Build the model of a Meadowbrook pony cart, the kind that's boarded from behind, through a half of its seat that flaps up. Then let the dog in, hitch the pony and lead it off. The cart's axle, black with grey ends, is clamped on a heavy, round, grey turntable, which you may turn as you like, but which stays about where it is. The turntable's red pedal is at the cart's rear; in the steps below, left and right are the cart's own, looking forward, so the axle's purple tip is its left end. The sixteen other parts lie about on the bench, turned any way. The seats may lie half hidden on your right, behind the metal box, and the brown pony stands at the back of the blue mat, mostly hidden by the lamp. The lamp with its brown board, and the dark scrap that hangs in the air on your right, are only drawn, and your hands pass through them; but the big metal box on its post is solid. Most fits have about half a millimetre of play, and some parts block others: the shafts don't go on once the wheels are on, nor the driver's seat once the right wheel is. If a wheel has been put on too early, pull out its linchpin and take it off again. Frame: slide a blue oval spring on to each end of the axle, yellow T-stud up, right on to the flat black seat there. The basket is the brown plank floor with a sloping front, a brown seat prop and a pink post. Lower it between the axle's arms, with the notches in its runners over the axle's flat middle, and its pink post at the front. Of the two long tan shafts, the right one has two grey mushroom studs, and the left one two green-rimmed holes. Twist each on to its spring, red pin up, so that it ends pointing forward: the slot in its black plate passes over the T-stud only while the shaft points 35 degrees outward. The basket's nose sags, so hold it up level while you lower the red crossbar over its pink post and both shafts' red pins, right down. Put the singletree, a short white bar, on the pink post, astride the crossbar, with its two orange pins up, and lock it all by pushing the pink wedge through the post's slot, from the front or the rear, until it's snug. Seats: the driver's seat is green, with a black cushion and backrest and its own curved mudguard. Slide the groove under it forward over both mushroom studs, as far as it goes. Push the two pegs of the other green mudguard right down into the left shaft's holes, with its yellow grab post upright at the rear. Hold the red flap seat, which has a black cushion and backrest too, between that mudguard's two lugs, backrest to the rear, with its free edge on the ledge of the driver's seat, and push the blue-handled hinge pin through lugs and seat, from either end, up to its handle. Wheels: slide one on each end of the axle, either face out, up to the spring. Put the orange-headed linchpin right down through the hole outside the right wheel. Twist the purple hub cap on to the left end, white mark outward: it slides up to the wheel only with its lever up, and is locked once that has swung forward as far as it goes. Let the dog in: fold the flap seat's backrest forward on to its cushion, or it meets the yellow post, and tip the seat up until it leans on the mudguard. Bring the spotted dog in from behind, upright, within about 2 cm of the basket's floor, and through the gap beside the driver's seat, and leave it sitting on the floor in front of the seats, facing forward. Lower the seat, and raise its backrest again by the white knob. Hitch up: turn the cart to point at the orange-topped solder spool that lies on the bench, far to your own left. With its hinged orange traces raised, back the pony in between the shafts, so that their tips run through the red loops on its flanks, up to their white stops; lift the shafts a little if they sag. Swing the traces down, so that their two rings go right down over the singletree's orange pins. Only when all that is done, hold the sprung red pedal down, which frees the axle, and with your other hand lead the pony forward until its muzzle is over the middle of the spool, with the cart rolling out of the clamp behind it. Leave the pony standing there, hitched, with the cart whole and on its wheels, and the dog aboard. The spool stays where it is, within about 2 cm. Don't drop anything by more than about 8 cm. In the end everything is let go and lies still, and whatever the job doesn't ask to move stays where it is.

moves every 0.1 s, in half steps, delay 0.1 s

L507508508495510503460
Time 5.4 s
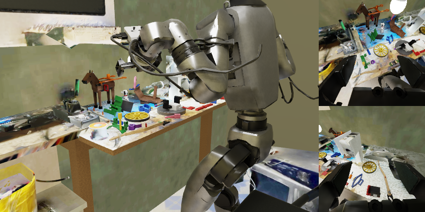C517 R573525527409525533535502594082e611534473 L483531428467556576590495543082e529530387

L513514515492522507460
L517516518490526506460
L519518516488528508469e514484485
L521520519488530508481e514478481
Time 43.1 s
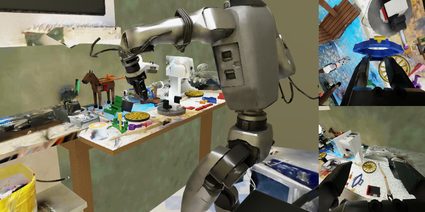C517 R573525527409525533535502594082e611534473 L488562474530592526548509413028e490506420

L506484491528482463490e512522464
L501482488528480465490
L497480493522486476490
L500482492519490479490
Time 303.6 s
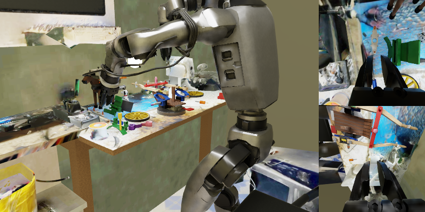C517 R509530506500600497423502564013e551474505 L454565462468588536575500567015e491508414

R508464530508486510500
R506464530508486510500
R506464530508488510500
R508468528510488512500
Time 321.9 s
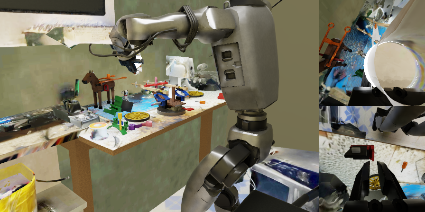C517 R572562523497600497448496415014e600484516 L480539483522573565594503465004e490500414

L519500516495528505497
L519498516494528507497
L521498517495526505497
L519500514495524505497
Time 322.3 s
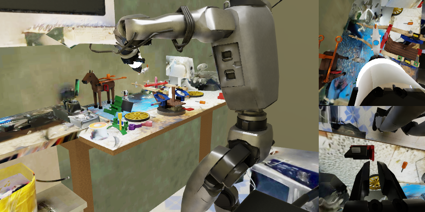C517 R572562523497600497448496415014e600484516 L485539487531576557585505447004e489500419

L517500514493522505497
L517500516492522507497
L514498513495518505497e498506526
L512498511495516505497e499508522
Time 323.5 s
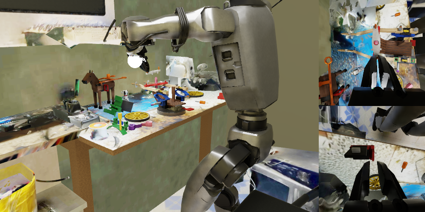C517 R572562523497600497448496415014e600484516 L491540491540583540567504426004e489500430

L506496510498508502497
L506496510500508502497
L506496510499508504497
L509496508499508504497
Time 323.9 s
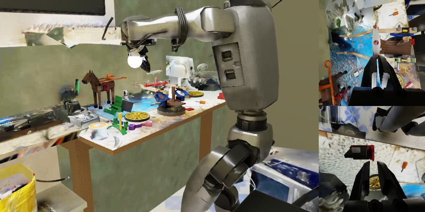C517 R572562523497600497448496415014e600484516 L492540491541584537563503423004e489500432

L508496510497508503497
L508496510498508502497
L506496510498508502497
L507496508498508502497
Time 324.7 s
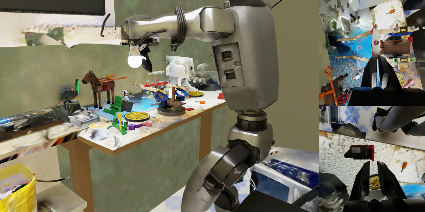C517 R572562523497600497448496415014e600484516 L494540492541586531558502419004e490500434

L501494504
L501494506
L503494507
L501494506
L503494505
L503494505
L503494505
L501494504
L501494504
L501494504
L501498506500502500497
L501500506
L499502506
L497504503500502500497
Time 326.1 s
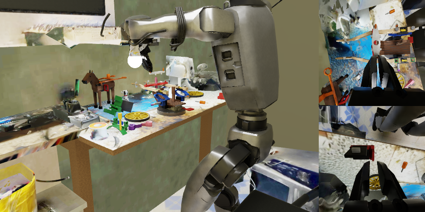C517 R572562523497600497448496415014e600484516 L494541493541586531557502418004e490500435

L499506504498504500497
L501504504
L499506504
L500506502
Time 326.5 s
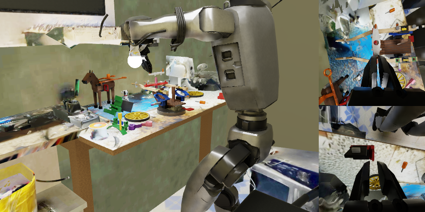C517 R572562523497600497448496415014e600484516 L493542493542586530556501417004e490500436

L499506504498502500497
L500508502
L498510502498504500497
L500506502
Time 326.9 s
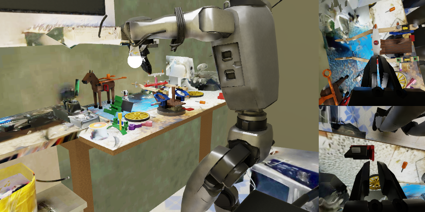C517 R572562523497600497448496415014e600484516 L493542494542586529555501417004e490500437

L502504502e501490506
Le501490504
hold
hold
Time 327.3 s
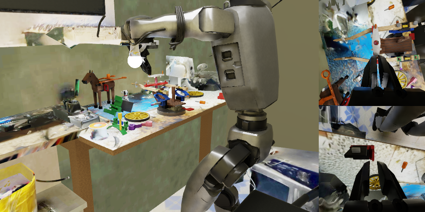C517 R572562523497600497448496415014e600484516 L493543493542587527554500416004e490500437

hold
L500498502
hold
hold
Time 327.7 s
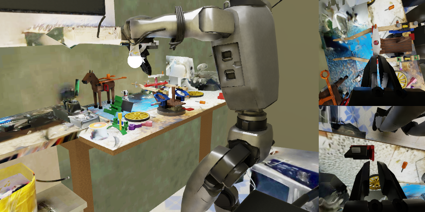C517 R572562523497600497448496415014e600484516 L493544493542586527554500416004e490500437

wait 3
L499498504500498498497
L499496506
L499498504
hold
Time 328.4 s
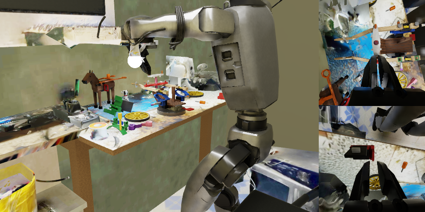C517 R572562523497600497448496415014e600484516 L492543494542586528555500417004e490500438

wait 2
L504498499500500498497
L507498497
L504498499
hold
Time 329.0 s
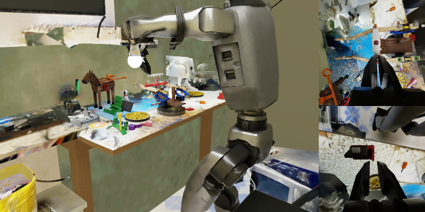C517 R572562523497600497448496415014e600484516 L493543493543586528555500417004e490500438

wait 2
L502506500
L502510500
L502514500
L500514500
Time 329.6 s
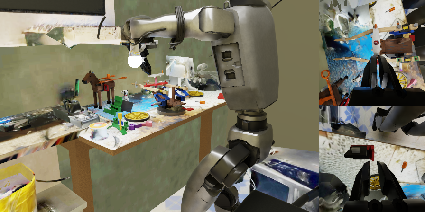C517 R572562523497600497448496415014e600484516 L493544494543586528555500417004e490500438

L500514500
L498512498
L498512498
L498514498
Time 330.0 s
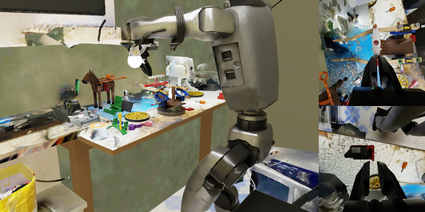C517 R572562523497600497448496415014e600484516 L494545494544585529555500416004e490501438

L498514498
L498514498
L500514498
L500514498
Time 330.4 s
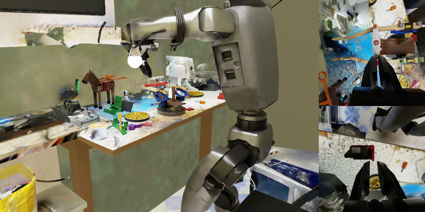C517 R572562523497600497448496415014e600484516 L493546494544585529555500417004e490501438

L501514496
L501514496
L501514496
L498514498
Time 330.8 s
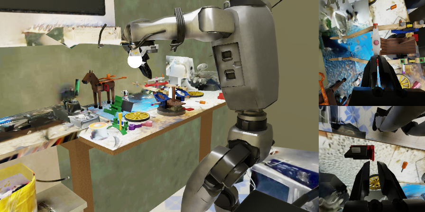C517 R572562523497600497448496415014e600484516 L493548494544585529556500417004e491502438

L498512498
L498510498
L498508498
L498506498
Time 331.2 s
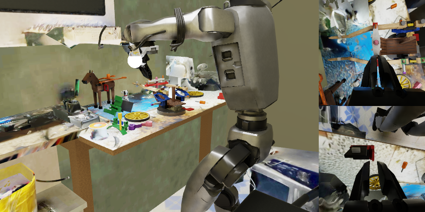C517 R572562523497600497448496415014e600484516 L493548494544585529555500417004e491503438

L501506496
L499506496
L499506496
L498506498
L498506498
L497506497
L498506498
L498506498
L501506496
L501506496
L498506498
L497506497
L498506498
L501506496
L501506496
L498506498
L498506498
L498506498
L499506496
L499506496
L498506498
L498506498
L498506498
L499506496
L499506496
L499506496
L498506498
L498506498
L498506498
L499506496
L498506498
L498504498
L498504498
L498504498
L498504498
L498504498
L501504496
L500504498
L500504498
L498504498
L499506496500498500497
L499508496500498498497
L498510498
L502508498
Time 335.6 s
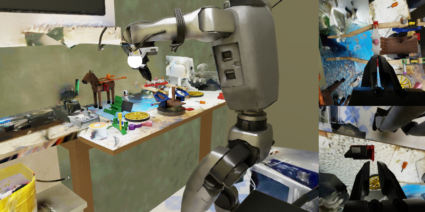C517 R572562523497600497448496415014e600484516 L493550493544585529556500417004e491503437

L502508500
L502506498
L500508498
L500510498
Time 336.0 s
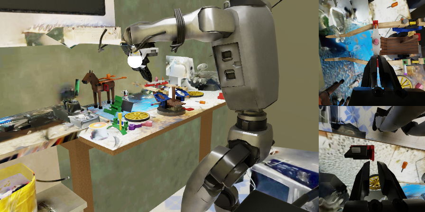C517 R572562523497600497448496415014e600484516 L493550494544585529556500417004e491504437

L498510498
L500510498
L502508498
L502508498
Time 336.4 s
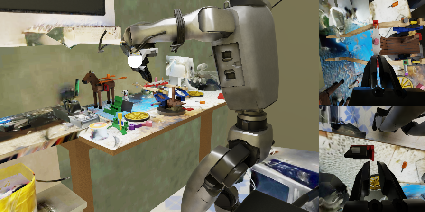C517 R572562523497600497448496415014e600484516 L493551494544585530556500417004e491504438

L503508497
L503508497
L503508497
L499508496
L501508496
L500508498
L500508498
L501508496
L503508497
L503508497
L499508496
L500498498494502501497
L500488500489502502497
L502490500491502502497
L498494500
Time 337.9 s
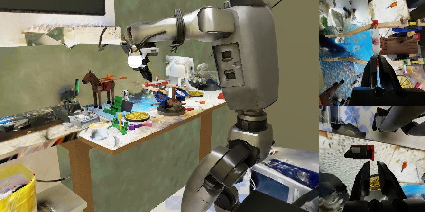C517 R572562523497600497448496415014e600484516 L494550494544586527555498416004e491503439

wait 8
L500500500500500502497
L500502500501500504497
hold
L500502498
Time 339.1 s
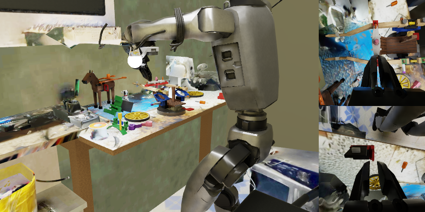C517 R572562523497600497448496415014e600484516 L493549494543587526555498417004e491503439

L502504498
L504504499
L504504499
L504506501
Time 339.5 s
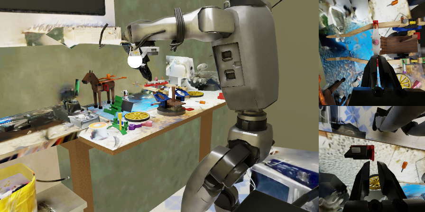C517 R572562523497600497448496415014e600484516 L493549494542587527555499417004e491502439

L502506500
L502508500
L502510498
L502512498
